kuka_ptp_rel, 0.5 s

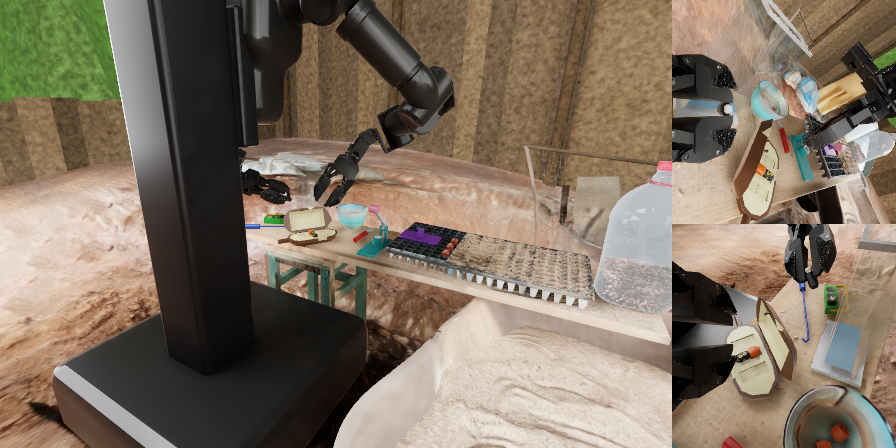R joints -37 -37 57 -91 -111 71 -28, 258 -33 140, -25 51 -82, 38 -73 -57, 23. L joints -21 62 -82 -83 -1 -38 12, 288 145 127, 45 -82 -36, -83 -24 -50, 16. Camera -701 -649 447, 82 48 -32, 51 -86 0

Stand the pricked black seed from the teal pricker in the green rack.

R: PTP_REL {A1 -3.39, A2 7.38, A3 8.77, A4 -2.89, A5 0.45, A6 0.84, A7 -20.01}
R: GRIP(22.4)
L: PTP_REL {A1 -2.93, A2 7.07, A3 -0.72, A4 -8.11, A5 19.69, A6 14.06, A7 -17.22}
L: GRIP(0.0)
